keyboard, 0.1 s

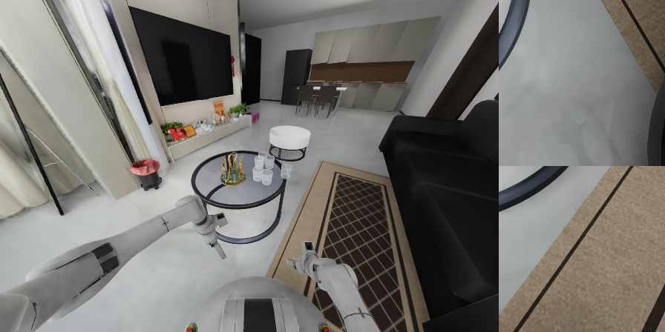R 263 854 374, 2 87 48, 100 -1 -2, 119. L -161 769 411, 22 97 4, 46 -7 -88, 119. Base. Camera 696, 0 54 84, 100 1 0

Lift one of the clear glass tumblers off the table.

L> d7 r4 w3 e1
